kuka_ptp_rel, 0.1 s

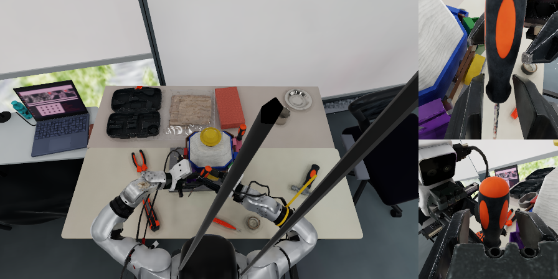R joints -44 -63 34 -32 100 12 -3, 283 12 246, 47 88 0, 80 -42 -44, 44. L joints -64 71 -31 -18 -82 49 -33, 274 29 218, 18 -87 -46, -95 -28 14, 22. Camera -2 0 981, 49 -1 -87, -1 -100 0

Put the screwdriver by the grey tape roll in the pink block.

R: PTP_REL {A1 0.02, A2 -0.06, A3 -0.06, A4 -0.01, A5 0.06, A6 0.05, A7 0.04}
L: GRIP(0.0)
